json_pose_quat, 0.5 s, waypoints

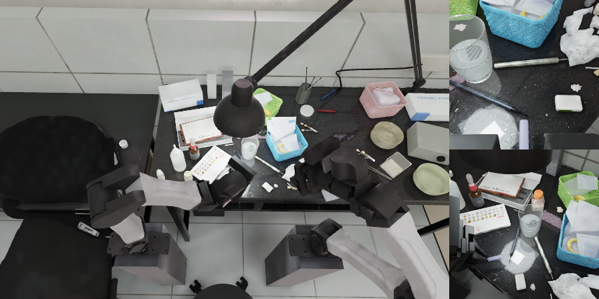R 148 -198 227, 67 47 -58, 57 -82 0, 50. L 190 -40 44, 61 -53 -59, -67 -75 -2, 7. Camera -185 24 929, 51 0 -86, 1 -100 1
{"right": {"position": [0.148, -0.198, 0.227], "rotation": [0.137, -0.848, -0.268, -0.437], "gripper": 0.050}, "left": {"position": [0.190, -0.040, 0.044], "rotation": [0.155, 0.831, -0.321, 0.428], "gripper": 0.007}}

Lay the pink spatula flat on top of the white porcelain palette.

{"right": {"position": [0.147, -0.198, 0.227], "rotation": [0.137, -0.848, -0.266, -0.438]}, "left": {"position": [0.206, 0.010, 0.051], "rotation": [0.155, 0.832, -0.320, 0.426], "gripper": 0.000}}
